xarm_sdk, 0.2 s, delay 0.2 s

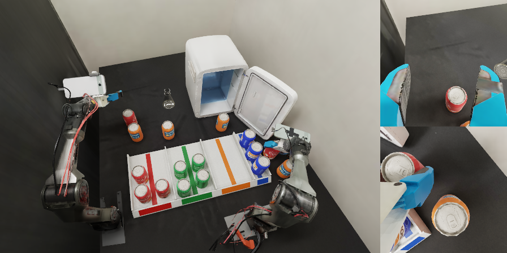R 334 -469 77, 45 -20 -87, -42 -91 0, 71. L 508 354 301, 82 8 -57, 9 -100 -2, 74. Camera -131 -11 971, 56 -2 -83, -1 -100 2
right.set_servo_cartesian([333.8, -468.6, 77.4, -179.8, -29.7, -24.7])
right.set_gripper_position(661)
left.set_servo_cartesian([508.4, 354.4, 300.5, -178.5, -55.6, 3.7])
left.set_gripper_position(691)

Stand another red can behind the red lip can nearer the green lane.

right.set_servo_cartesian([348.2, -469.6, 143.1, -180.9, -33.1, -22.2])
right.set_gripper_position(384)
left.set_servo_cartesian([508.3, 354.1, 300.5, -178.6, -55.5, 3.9])
